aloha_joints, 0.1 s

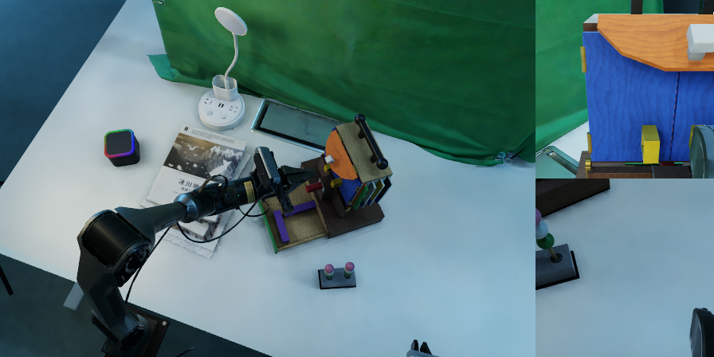R joints 9 16 -17 -4 41 5, 165 -280 162, 80 8 -60, 10 -100 0, 12. L joints -21 105 -55 46 -50 -26, 427 33 202, 62 -78 -7, -78 -62 -1, 0. Camera 31 -19 1020, 39 15 -91, 35 -94 0
[-0.374, 1.834, -0.960, 0.796, -0.879, -0.461, 0.00, 0.164, 0.286, -0.292, -0.074, 0.720, 0.089, 0.12]

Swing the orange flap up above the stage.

[-0.372, 1.837, -0.963, 0.805, -0.880, -0.473, 0.00, 0.164, 0.286, -0.292, -0.074, 0.720, 0.089, 0.11]
